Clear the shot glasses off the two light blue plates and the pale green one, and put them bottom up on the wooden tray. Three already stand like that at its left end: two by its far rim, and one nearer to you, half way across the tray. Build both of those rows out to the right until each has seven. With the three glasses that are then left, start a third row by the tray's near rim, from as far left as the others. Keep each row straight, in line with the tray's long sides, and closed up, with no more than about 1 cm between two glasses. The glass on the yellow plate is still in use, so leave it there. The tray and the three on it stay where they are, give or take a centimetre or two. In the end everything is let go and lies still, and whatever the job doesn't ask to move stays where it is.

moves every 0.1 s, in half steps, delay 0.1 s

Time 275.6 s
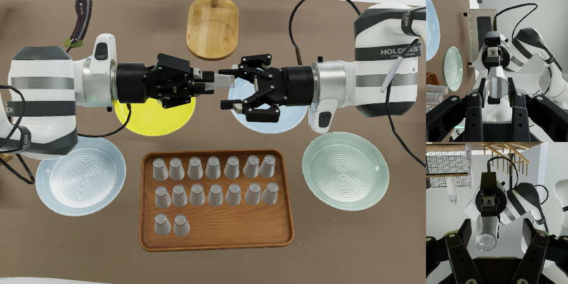C561 R500663365400502495505499400067e586580283 L499661367600500502500400499033e409576284

R501504516502504504500 L496510498
R499504508 L498510496
L500508496
L500504496
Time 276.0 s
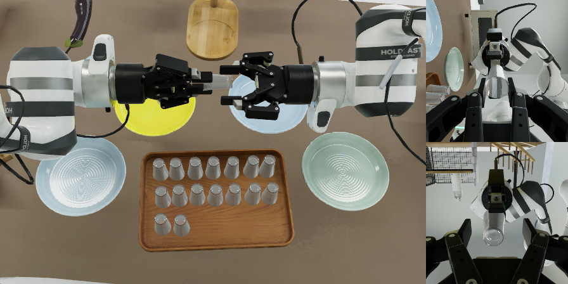C561 R500663367400500497503500400067e586581284 L499662367600500503500400500033e409576285

R500496498
R500496496
R502498496
R502498496
R502498496500500500460
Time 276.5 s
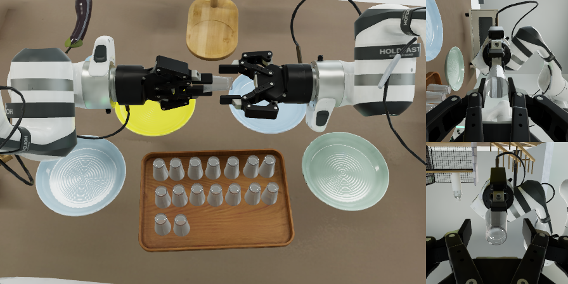C561 R500663367400500497503500400067e586581285 L499663367600500503500400500033e409577285

R502498496500500500460
R502498498500500500460
R502498498500500500460
R502498498500500500464
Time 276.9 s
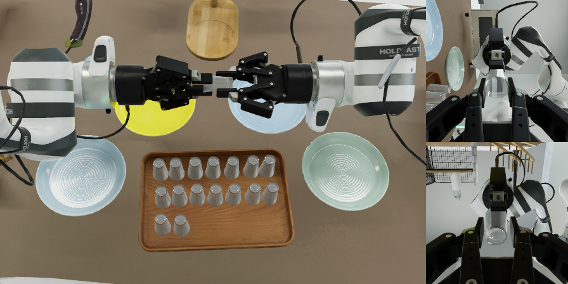C561 R500663368400500497503500400027e586581285 L499663367600500503500400500033e409577285

R502500496500500500473
R502500496500500500473
R502500496500500500473
R502500496
R502500496
R502500496
R502500496
R502500496 L498498500500500500529
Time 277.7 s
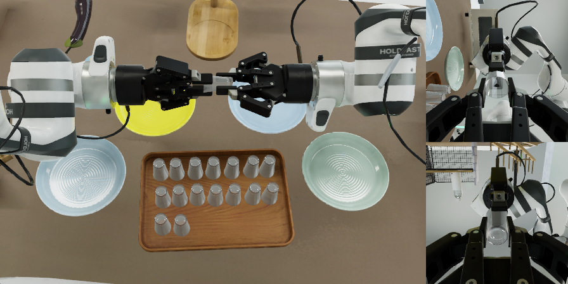C561 R500663368400500497503500400027e586581285 L499663367600500503500400500033e409577285

R502500496 L496498500500500500529
R512500497501500492490 L492500501498500506529
R522500499501500482490 L486500501499500512520
R531500490502500466490 L476500498499502522507
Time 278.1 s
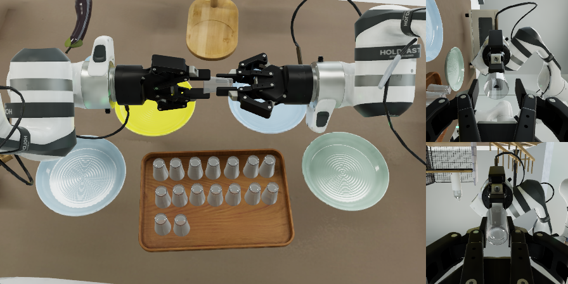C561 R501663367400501497503500400027e587580283 L498663368600501504501400500062e408576284

R539500479503500452490 L467496492498502532500
R532498460500500444490 L455486491496502538500
R522494442500500442490 L447478491497502540500
R505498422500502442490 L441474488498502538500
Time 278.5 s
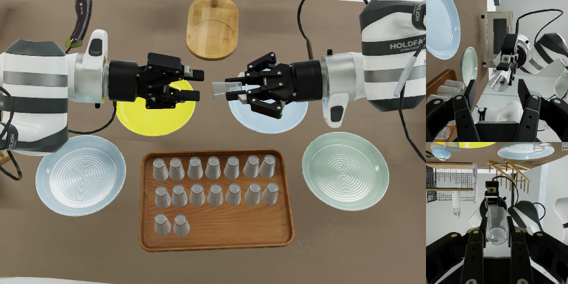C561 R506665364403524496504501400027e590576274 L493665368598518503518402500062e404574280

R492506408500502442490 L437476486498502536500
R491506426499502456490 L451482485498500526500
R489510425501502458490 L449486485496500528500
R493516426501502454490 L445488483496500530500
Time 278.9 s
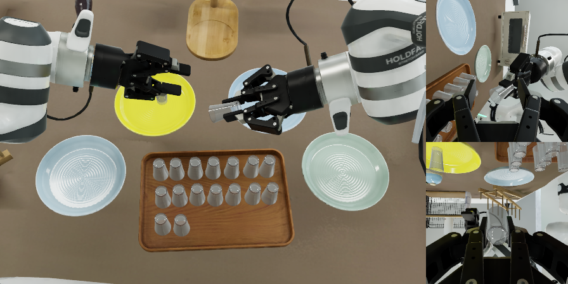C561 R504666351411546496505501400027e593571260 L486663368595533503533405500062e397572273

R496516444502504462490 L453490487498500526500
R490512439501504460490 L449482487498500526500
R490512433503504456490 L445482485498500530500
R493510446502504462490 L453484487498500526500
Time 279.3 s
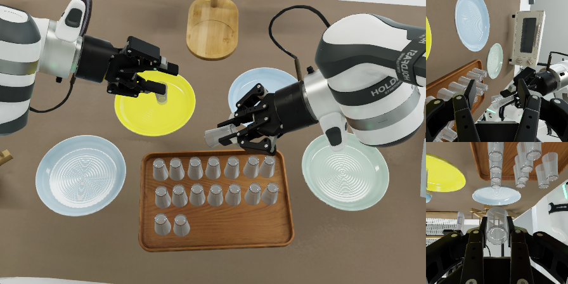C561 R502671341423563495506499400027e595569252 L479662368589546501546411500062e393571269

R488508441504504462490 L451480487500498528500
R488512437505504458490 L447482487500498530500
R493510450506506464490 L455486487500498526500
R486510443508506463490 L451482487500498526500
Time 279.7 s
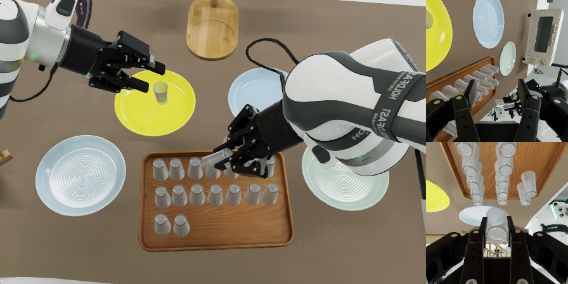C561 R501674330437577494507498400027e596569246 L472661368582557501557418501062e390570264

R486512437507506459490 L447484487500498530500
R489508449506506466490 L453486489500498526500
R483508451508506463490 L449480491500496528500
R483510459508504461490 L445480493500496532500
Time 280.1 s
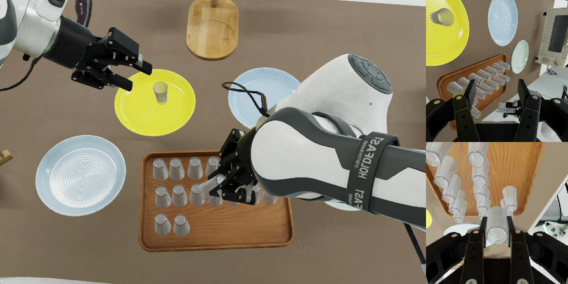C561 R499679319453588494507497400027e595568241 L466660367574567500567426501062e387570260

R486506475508506467490 L456482495500496526500
R483506485508506467490 L456478497502496526500
R484506495508504467490 L456480497502498526500
R482504501506504468490 L456482499500498526500
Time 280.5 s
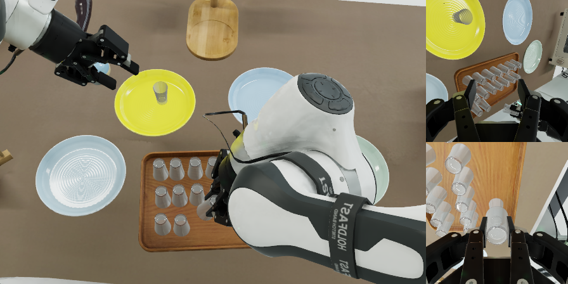C561 R499682313470595497507499400027e594569240 L459659366565576501576435501062e386570257

R477498510503504480490 L468482498499498518500
R473502518503504480490 L472480498499498518500
R473506524501504478490 L474482498499498520500
R472508526500504476490 L474480496499498522500
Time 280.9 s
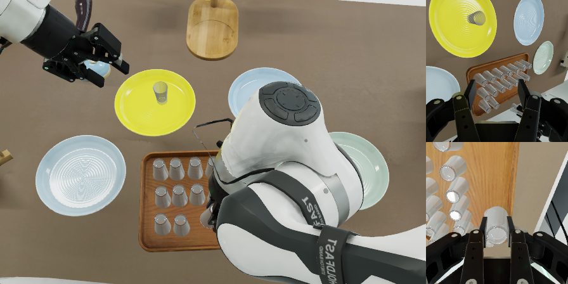C561 R500684311483599499507500400027e592569241 L455658366558581501581442501062e386570255

R467508524501504478490 L474478496499498522500
R465504524501504484490 L478480497499498516500
R467504524503504484490 L478480497499498516500
R471504524503504482490 L476482498499498518500
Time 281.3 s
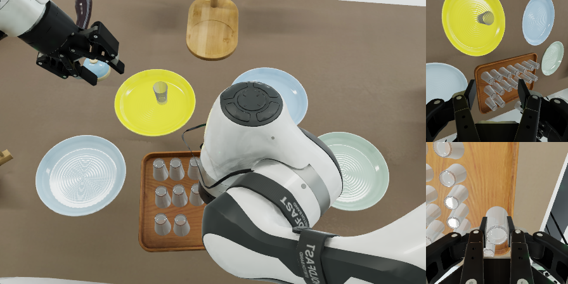C561 R499686311493600498507499400027e589569245 L452657366552585501585448501062e386570254

R473502524503504484490 L478484497499498516500
R469498524503504490490 L484484497499498512500
R469494524502504496490 L486484497499498508500
R471492524 L488486497498498506500
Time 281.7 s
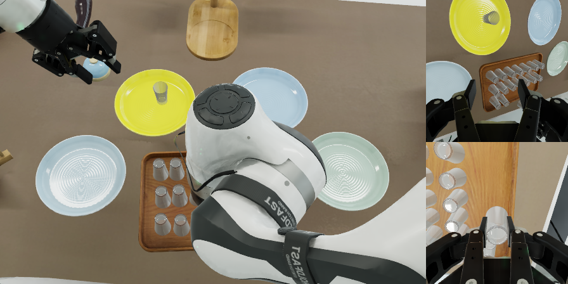C561 R499688311500600498507498400027e586570248 L451657366548588500588452501062e386570254

R475490524504504500490 L488488499500498506500
R475490524504504500490 L490488499500498506500
R477492517 L490488499500498506500
R483496511 L492488499
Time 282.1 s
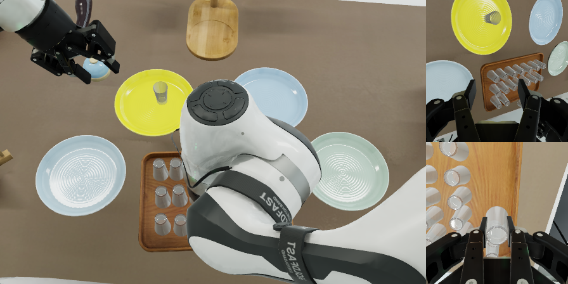C561 R497686313500600500506500400027e585570250 L450656366547588501588453501062e386570254

R490500507 L496490498
R498502502 L498494498
hold
hold
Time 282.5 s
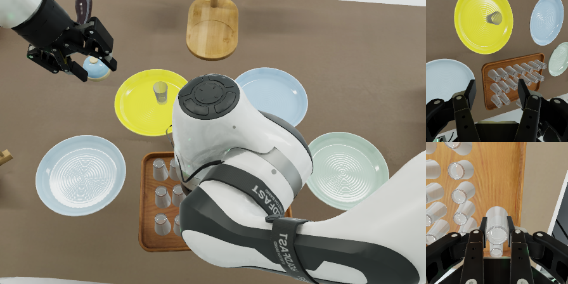C561 R496687314500600499505499400027e584570252 L450655366546589501589454502062e386570253

R504498498
R504498498
R504498498
R504498498
R504498498
R504498500
R504498500
R504498500
R504498498
R504498498
R504498498
R504498498
R504498498
R504498498
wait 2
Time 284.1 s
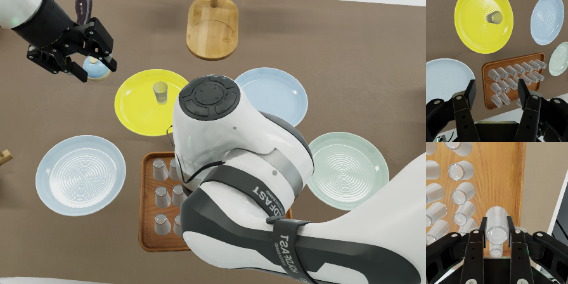C561 R496686314500600500505500400027e585570251 L450655366546589501589454502062e386570253

hold
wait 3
R498518500
R498534500
R496550500
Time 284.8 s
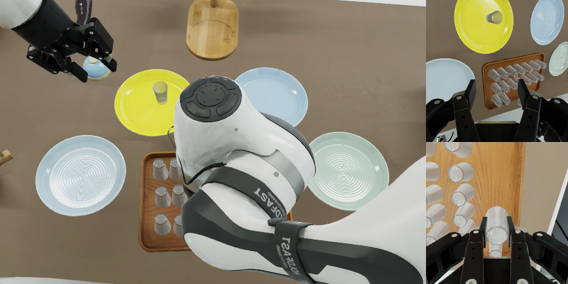C561 R497687313501600500505500400027e585570251 L450655366546589501589454502062e386570253

R492564503
R486568505
R482570505
R478562505
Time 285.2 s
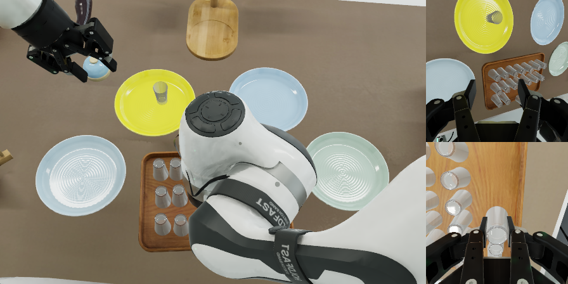C561 R498694313501600501505501400027e584571253 L450655366546589501589454502062e386570253

R476552504
R476540504
R474532504
R474524504
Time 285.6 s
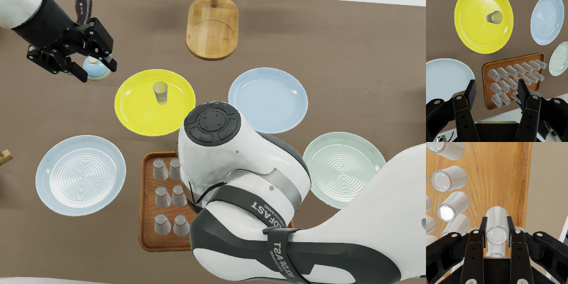C561 R498699313501600500505500400027e582571257 L450655366546589501589454502062e386570253

R472520504
R472516502
R472514504
R474514504
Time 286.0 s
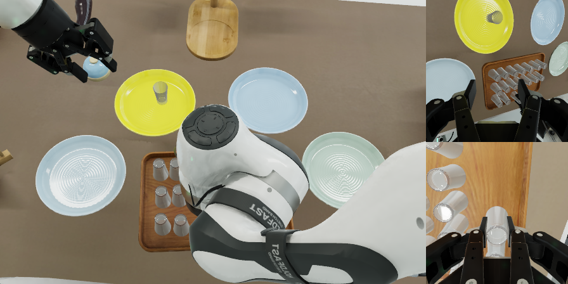C561 R497700313501600501505501400027e581572257 L450655366546589501589454502062e386570253

R474514506
R474514506
R474514506
R478514505
R482510505
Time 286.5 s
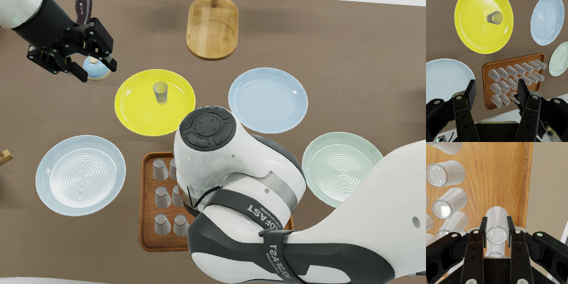C561 R495701313501600500505500400027e581572259 L450655366546589501589454502062e386570253

R490506505
R496502502
R502498502500500500525
R506494502502500500525
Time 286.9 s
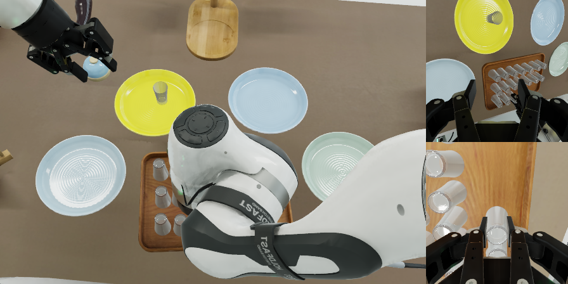C561 R493702314500600499505499400027e579573261 L450655366546589501589454502062e386570253

R506494502502500500525
R506494500502500500517
R506494500502502500505
R506494500
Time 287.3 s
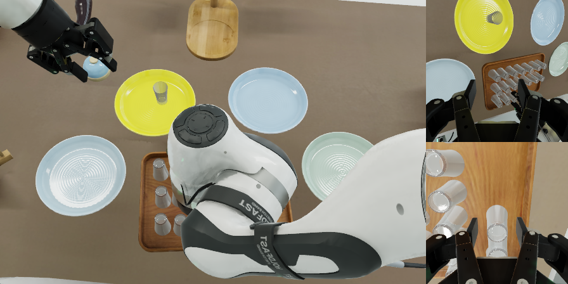C561 R493702314500600499505499400051e579573262 L450655366546589501589454502062e386570253

R506494500
R506494500
R506496500
R508498499
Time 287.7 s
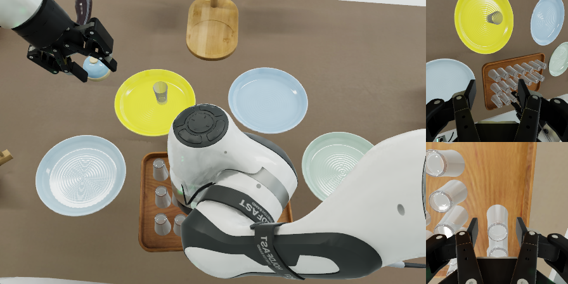C561 R493702314500600500505500400051e579573261 L450655366546589501589454502062e386570253

R508500497
R508502497
R506492496
R504482498
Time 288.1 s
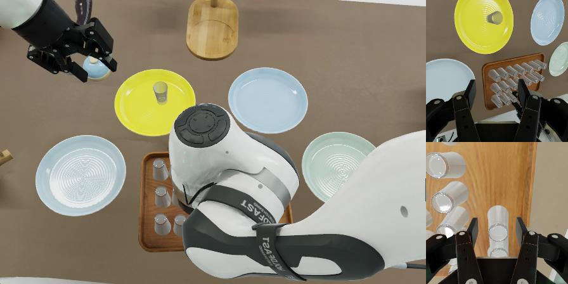C561 R494701314500600500505500400051e580573260 L450655366546589501589454502062e386570253

R502462498
R502446496
R520434495496500504500
R536426494495500510500
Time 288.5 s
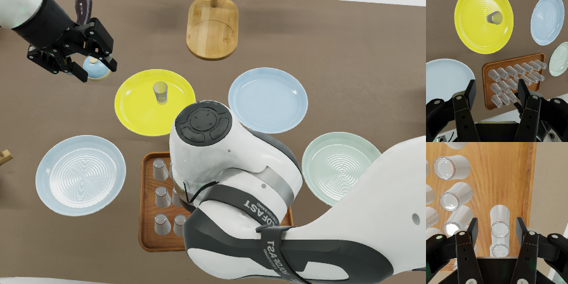C561 R495696315500600502504502400051e582571256 L450655366546589501589454502062e386570253

R558430494493498518500
R578438495495496522500
R588448492496496524500
R590452492498496526500
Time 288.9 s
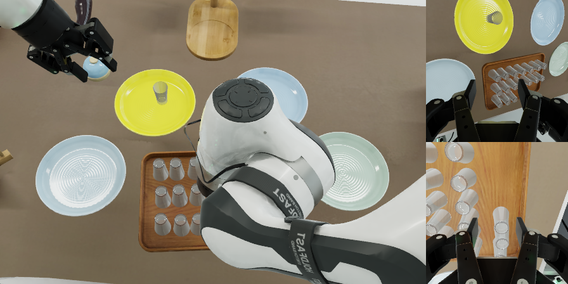C561 R503686316491600500503500400051e590569245 L450655366546589501589454502062e386570253

R588452490498496528500
R579454489498496528500
R577454487498496528500
R573454485498494528500
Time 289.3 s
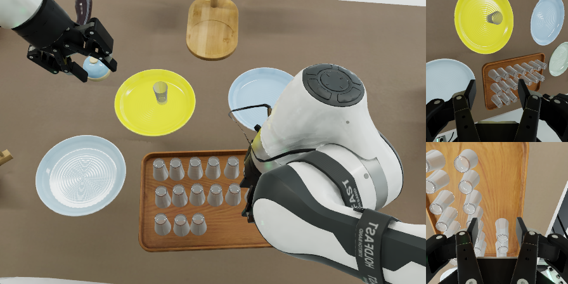C561 R517680317480598500502501400051e600569232 L450655366546589501589454502062e386570253

R567454486498494526500
R545464483497494522500
R535468484497494522500
R525472484497494522500
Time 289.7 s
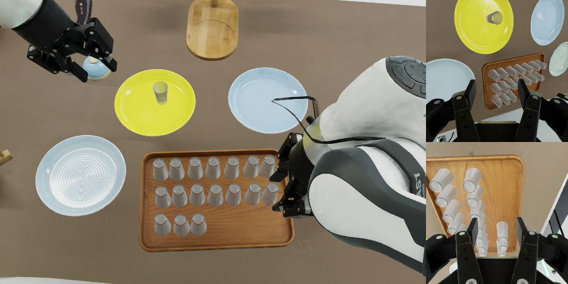C561 R528675317471596500502501400051e608571223 L450655366546589501589454502062e386570253

R521474487497494522500
R517476489497494522500
R513478487497494520500
R507478488499494518500
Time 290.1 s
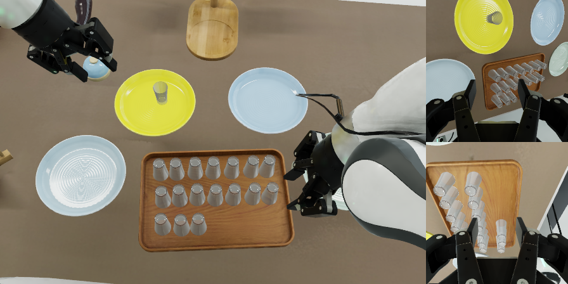C561 R533672317464593500502500400051e612573218 L450655366546589501589454502062e386570253

R503480488499494516500
R501480490499494514500e504510474
R501480490499494514500e504510476
R504480494499494514500
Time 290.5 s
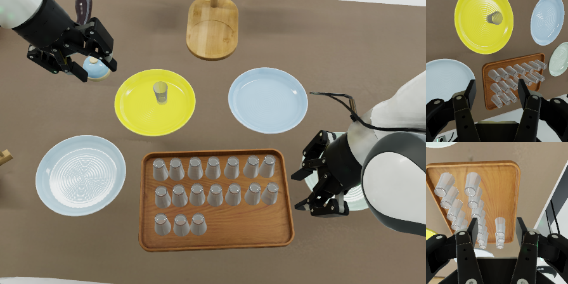C561 R535671316460592499502500400051e614574216 L450655366546589501589454502062e386570253

R504482496501496512500
R502484498501496510500
R498486496501496508500
R496488496501496508500
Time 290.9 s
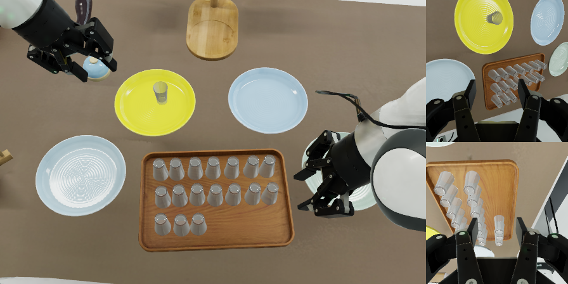C561 R536670316458591499502500400051e615575215 L450655366546589501589454502062e386570253

R496488498501496508500
R496490498501496508500
R498490500500496506500
R500494500
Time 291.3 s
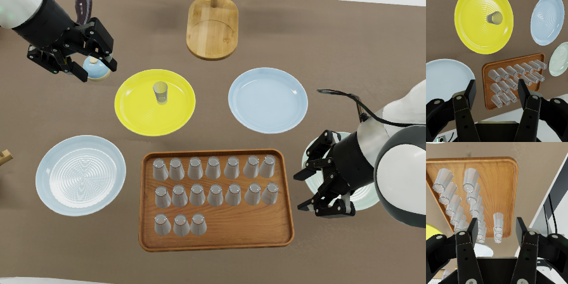C561 R536669316455589498504500400051e615575214 L450655366546589501589454502062e386570253

R498496500
R496498500
hold
hold
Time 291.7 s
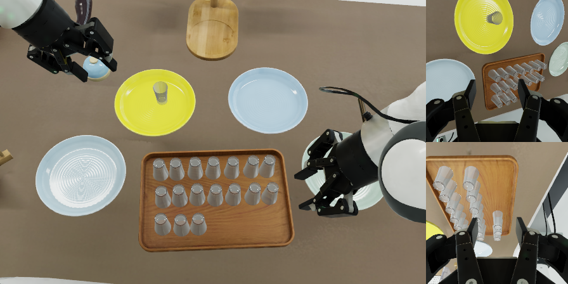C561 R536669315455589498505500400051e615575214 L450655366546589501589454502062e386570253

hold
hold
hold
hold
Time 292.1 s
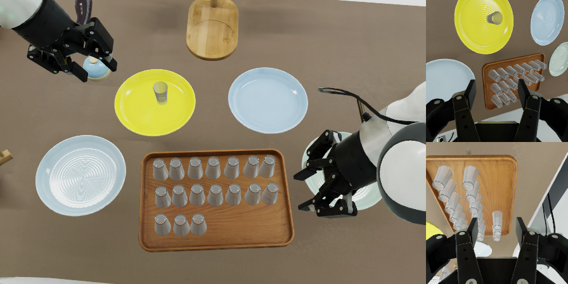C561 R535669315455589498505500400051e615575213 L450655366546589501589454502062e386570253

hold
hold
hold
hold
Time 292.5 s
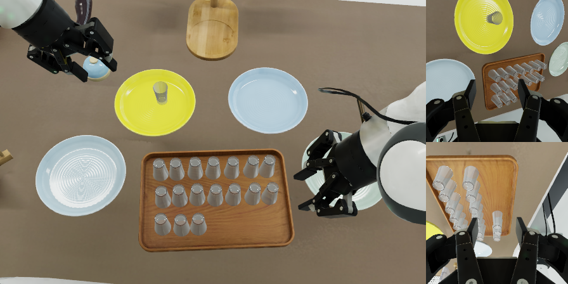C561 R536669315455589498505500400051e615575213 L450655366546589501589454502062e386570253

hold
hold
hold
hold
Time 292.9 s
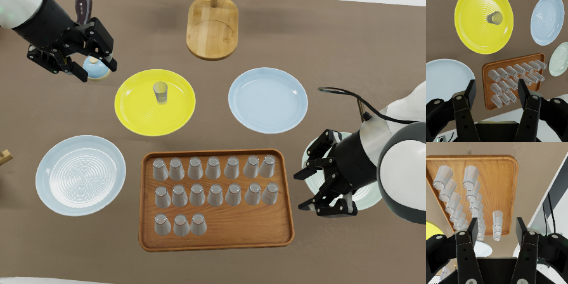C561 R535669316455589498505501400051e615575213 L450655366546589501589454502062e386570253

hold
hold
hold
hold
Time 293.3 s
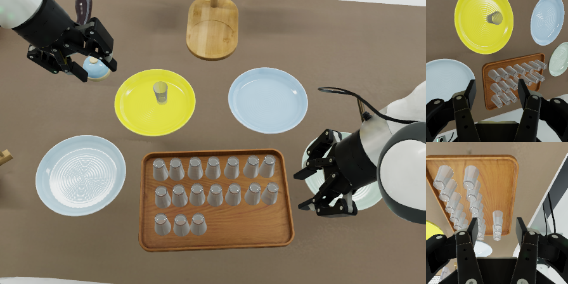C561 R535668316455589498505501400051e615575213 L450655366546589501589454502062e386570253

done
